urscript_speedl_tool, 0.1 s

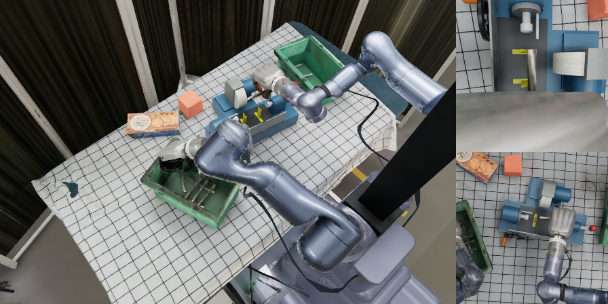R 123 882 789, -21 98 2, -49 -12 86, 8, tips -10 98 110, -28 109 139, -27 72 89, -41 85 76, -54 84 63. L -139 931 512, 18 98 -12, -82 22 53, 12, tips 0 101 107, 17 117 134, 22 85 85, 38 88 75, 62 88 84. Camera 1081, 0 85 53, 100 0 0

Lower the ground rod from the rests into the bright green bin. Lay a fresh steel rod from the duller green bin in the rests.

speedl(in_tool([0.004, -0.002, 0.002, 0.00, 0.00, 0.00]), a=5) # right
rq_move(255) # right
set_thumb([0.000, 0.000, 0.000]) # right
set_index([0.000, 0.000, 0.000]) # right
set_middle([0.000, 0.000, 0.000]) # right
set_ring([0.000, 0.000, 0.000]) # right
set_little([0.000, 0.000, 0.000]) # right
speedl(in_tool([-0.014, -0.016, 0.025, 0.00, 0.00, 0.00]), a=5) # left
rq_move(203) # left
set_thumb([0.000, 0.000, 0.000]) # left
set_index([0.000, 0.000, 0.000]) # left
set_middle([0.000, 0.000, 0.000]) # left
set_ring([0.000, 0.000, 0.000]) # left
set_little([0.000, 0.000, 0.000]) # left
